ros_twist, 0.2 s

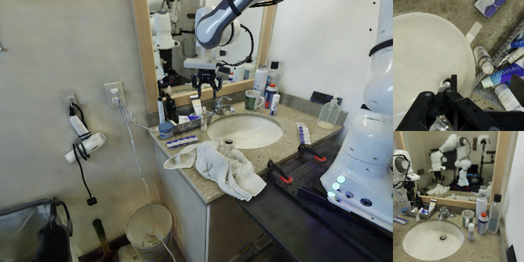R 574 127 187, -3 -3 -100, 84 55 -4, 69. Camera -104 622 498, 72 -46 -51, -54 -84 0

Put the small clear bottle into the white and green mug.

twist: {linear: {x: -0.001, y: -0.016, z: 0.001}, angular: {x: 0.00, y: -0.03, z: -0.01}}
gripper: {position: 0.069}
